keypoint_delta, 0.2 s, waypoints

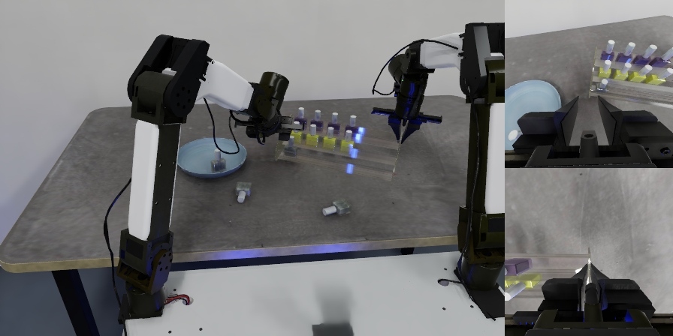R 390 502 932, 7 98 18, 93 0 -38, 4. L 50 478 919, 17 68 72, 98 -1 -22, 34. Camera 581, 0 53 85, 100 1 0

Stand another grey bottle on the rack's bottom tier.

R501499501503500497495500500 L465498480476504509464504491
